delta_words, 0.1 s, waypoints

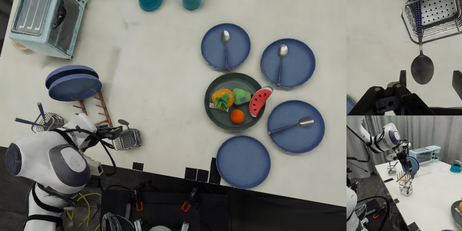R -331 719 49, 22 94 25, -97 20 12, 60. Camera 926, -15 98 12, 99 15 0

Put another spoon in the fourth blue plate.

R right 4 down 17 away 4 tipaway 8 tipright 3 close 1
